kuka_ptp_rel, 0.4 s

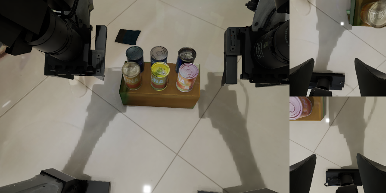R joints 14 78 87 -74 6 11, 262 -176 251, 42 0 -91, 2 -100 1, 71. L joints -16 79 87 -75 -8 -16, 262 172 247, 42 3 -91, 3 -100 -2, 70. Camera 50 4 577, 44 7 -90, 8 -100 -4

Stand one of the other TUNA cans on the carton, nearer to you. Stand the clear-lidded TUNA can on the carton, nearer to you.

R: PTP_REL {A1 0.01, A2 0.10, A3 0.10, A4 0.00, A5 0.01, A6 0.03}
L: GRIP(70.0)
